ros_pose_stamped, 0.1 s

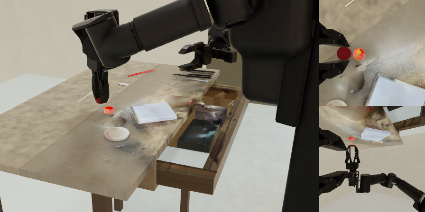R 388 -132 159, 9 100 0, 0 0 100, 52. L 509 189 59, 0 0 -100, -97 25 0, 33. Camera -451 999 542, 60 -71 -38, -76 -65 1
right_pose: {position: {x: 0.3881, y: -0.1317, z: 0.1589}, orientation: {x: 0.029, y: 0.706, z: 0.707, w: 0.032}}
right_gripper: {position: 0.0519}
left_pose: {position: {x: 0.5087, y: 0.1892, z: 0.0593}, orientation: {x: -0.611, y: 0.792, z: -0.001, w: 0.001}}
left_gripper: {position: 0.0334}

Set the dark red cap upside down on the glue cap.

right_pose: {position: {x: 0.3882, y: -0.1317, z: 0.1588}, orientation: {x: 0.029, y: 0.706, z: 0.707, w: 0.032}}
right_gripper: {position: 0.0524}
left_pose: {position: {x: 0.5047, y: 0.1775, z: 0.0524}, orientation: {x: -0.611, y: 0.791, z: -0.001, w: 0.001}}
left_gripper: {position: 0.0218}
